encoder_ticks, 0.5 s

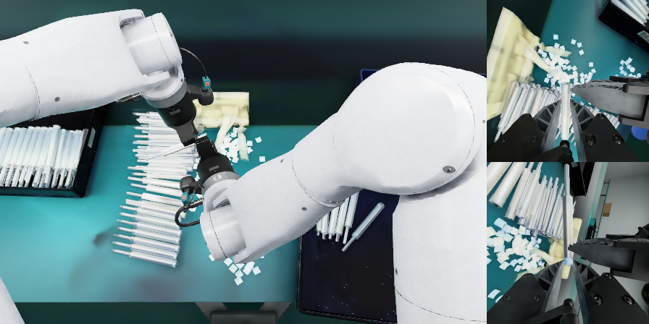R joints 30 -95 -51 -118 91 38 -59, 443 77 144, 86 28 -42, 36 25 90, 13. L joints 145 70 -123 -83 -85 39 -47, 453 111 143, -4 -15 -99, -94 -34 9, 15. Camera 107 -3 750, 43 0 -90, 0 -100 0
2386,965,1465,702,3083,2475,1374,13,3693,2841,645,1105,1086,2487,1510,15

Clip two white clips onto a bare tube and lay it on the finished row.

2385,963,1464,707,3078,2473,1378,0,3705,2849,650,1135,1093,2480,1466,0
